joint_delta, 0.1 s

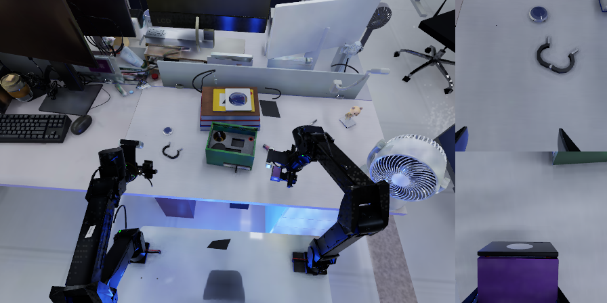R joints 11 92 67 -56 -17 -66, 296 -191 88, 4 31 -95, 98 -18 -1, 47. L joints 10 46 39 -37 6 8, 263 322 158, 70 0 -72, -1 -100 -1, 63. Camera -137 9 932, 52 1 -85, 5 -100 2

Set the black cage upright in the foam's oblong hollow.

R533538627415540639489 L500500500500500500501
